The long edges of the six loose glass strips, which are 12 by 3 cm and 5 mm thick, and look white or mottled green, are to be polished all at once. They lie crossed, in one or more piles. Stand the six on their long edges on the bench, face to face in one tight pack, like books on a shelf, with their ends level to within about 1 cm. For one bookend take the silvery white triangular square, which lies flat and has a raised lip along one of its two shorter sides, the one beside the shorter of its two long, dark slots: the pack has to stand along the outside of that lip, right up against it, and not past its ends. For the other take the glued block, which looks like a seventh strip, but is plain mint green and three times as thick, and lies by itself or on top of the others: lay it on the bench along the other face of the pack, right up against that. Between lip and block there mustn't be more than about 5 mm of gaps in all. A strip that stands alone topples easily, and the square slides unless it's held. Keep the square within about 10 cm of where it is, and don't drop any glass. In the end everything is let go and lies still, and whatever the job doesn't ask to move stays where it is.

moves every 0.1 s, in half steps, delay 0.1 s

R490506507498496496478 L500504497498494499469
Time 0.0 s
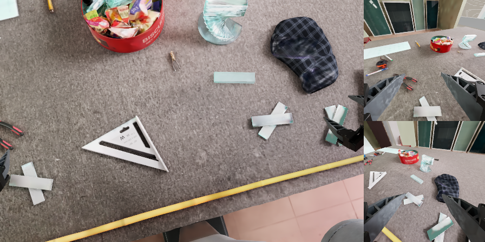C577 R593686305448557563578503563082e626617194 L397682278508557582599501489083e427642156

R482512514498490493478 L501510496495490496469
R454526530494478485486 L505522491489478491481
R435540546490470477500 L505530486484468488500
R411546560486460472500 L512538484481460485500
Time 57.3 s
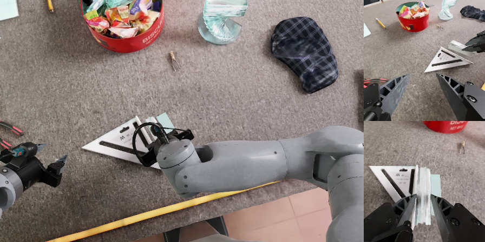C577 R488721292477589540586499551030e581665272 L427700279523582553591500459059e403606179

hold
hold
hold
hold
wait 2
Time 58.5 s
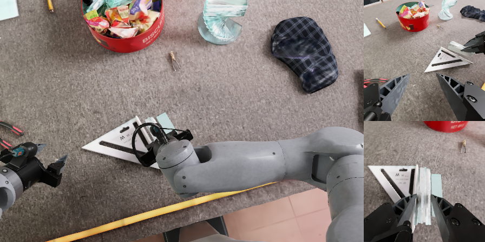C577 R487723292477588540586499551030e581665271 L427700279523582553591500459059e403606179

R495518494
R495516494
R494514495e495496506
R495512496e495494509
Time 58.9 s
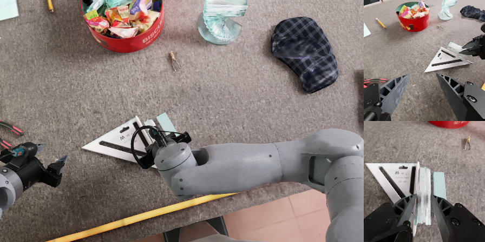C577 R486726291477589540586500551030e580666271 L427700279523582553591500459059e403606179

R497508500
R499508502
R500508500
R500506500
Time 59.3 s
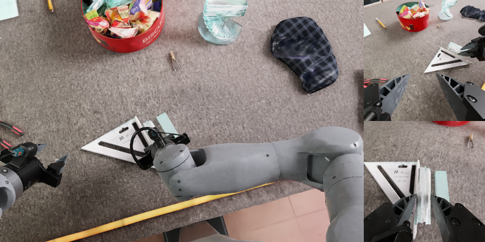C577 R485728291476588540586500551030e579665272 L427700279523582553591500459059e403606179

R501506498
R501504498
R501504498
R501504498
R504504498
R504504498
R501502498
R501502498500498500540
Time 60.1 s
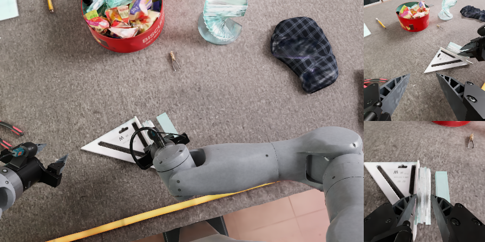C577 R485728291476588541586500551030e579665272 L427700279523582553591500459059e403606179

R501502498500498500540
R502500501500500500540
R500498503500500500522
R499498502500500500510
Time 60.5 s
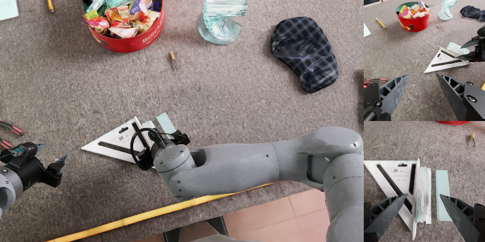C577 R485729291476589540586500552076e579665272 L427700279523582553591500459059e403606179

hold
hold
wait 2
R500496500
R500496500
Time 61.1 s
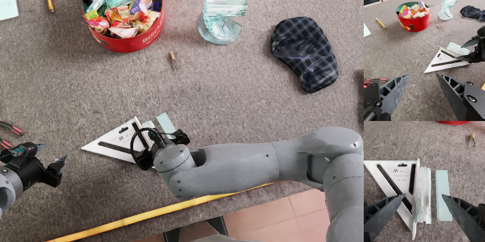C577 R485729291476589540586500551082e579665272 L427700279523582553591500459059e403606179

R499492502499500504500
R500490503
R505488506490500513500
R507488508481500521500
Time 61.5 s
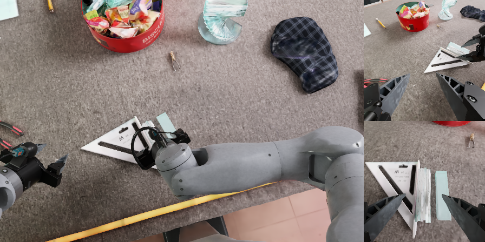C577 R485727290473589538585504552082e581664272 L427700279523582553591500459059e403606179

R518486519476500527500
R521488521473500532500
R532494527479502524500
R538502526485502516500
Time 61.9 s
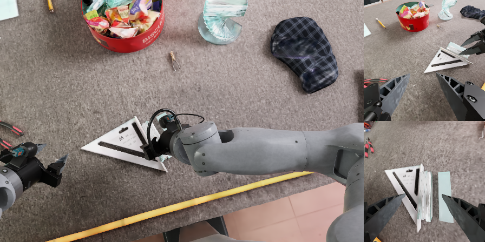C577 R486724293454586522581530550082e593659272 L427700279523582553591500459059e403606179

R531510519491500508500
R529520518
R511520506
R500520497
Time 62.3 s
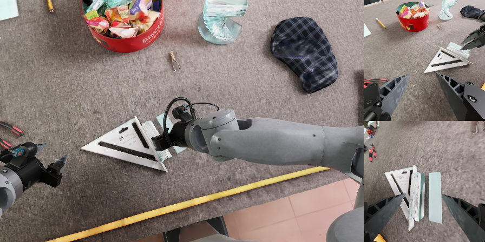C577 R491725296449584518579537548082e599656271 L427700279523582553591500459059e403606179

R490514490
R484510485
R481506485
R481504485e487502507
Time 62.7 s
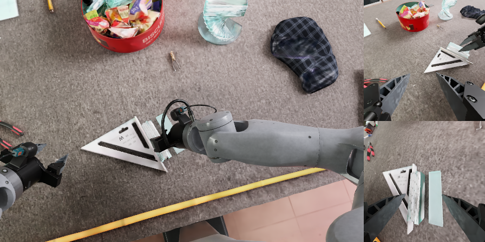C577 R489727295450585518579537548082e598657271 L427700279523582553591500459059e403606179

R485502486e488500509
R487500490
R489500494
R490502493
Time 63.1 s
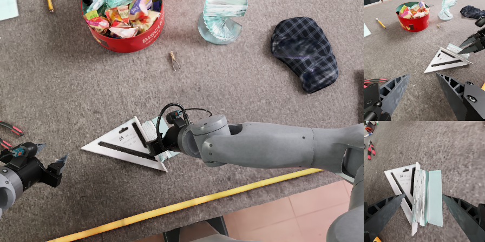C577 R486728293450585517579537548082e596658272 L427700279523582553591500459059e403606179

R494502495
R495502494
R496502495
R498502496
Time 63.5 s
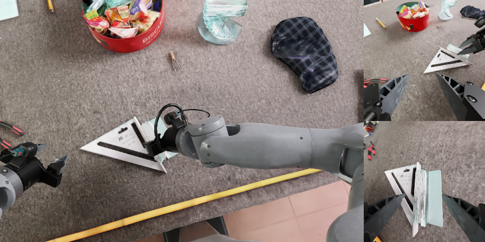C577 R485728293450585518580537548082e595658272 L427700279523582553591500459059e403606179

R498502496
R498502496
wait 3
R502498501
R505496504
R511488506
R515480509
R519460512504500495500
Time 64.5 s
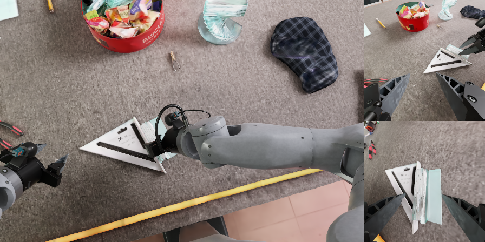C577 R486727292450585517579538548082e595658272 L427700279523582553591500459059e403606179

R520446513505500491500
R517434511507500485500
R520432507510500480500
R510444503509498485500
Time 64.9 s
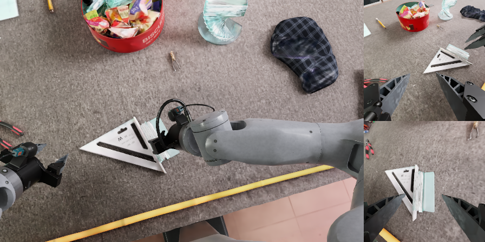C577 R491718293459589519583528548082e596655275 L427700279523582553591500459059e403606179

R503462502506498489500
R502482504504500495500
R496490505
R499496504
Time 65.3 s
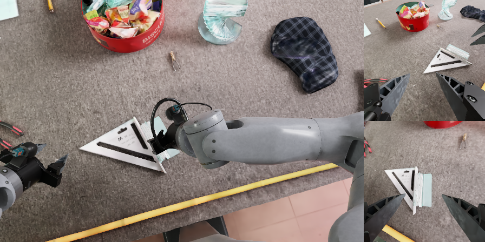C577 R492712293465591522584521550082e594654277 L427700279523582553591500459059e403606179

R500496503
R500496503
R500496503
hold
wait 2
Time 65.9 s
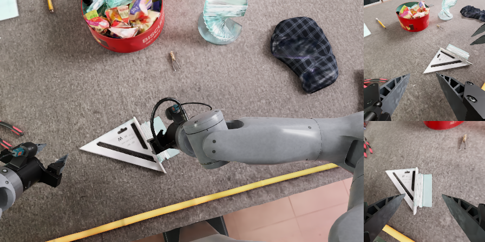C577 R492711293464591522584521550082e594654277 L427700279523582553591500459059e403606179

hold
hold
hold
hold
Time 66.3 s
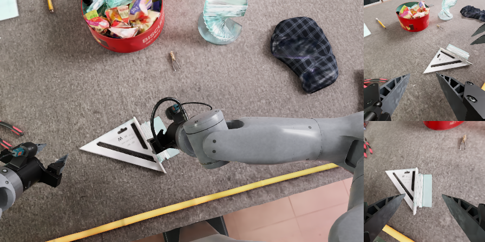C577 R492711294464591522584521550082e594654277 L427700279523582553591500459059e403606179

hold
hold
hold
hold
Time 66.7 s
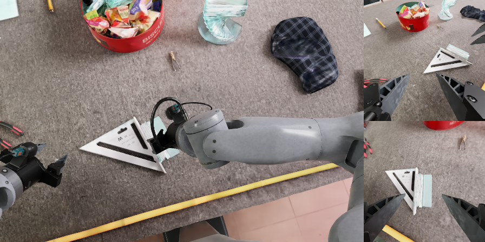C577 R492711294464591522584521550082e594654277 L427700279523582553591500459059e403606179

hold
hold
hold
hold
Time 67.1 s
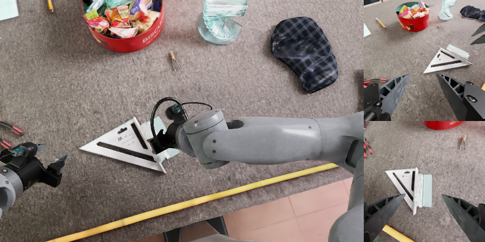C577 R492711294464591522584521550082e594654277 L427700279523582553591500459059e403606179

done
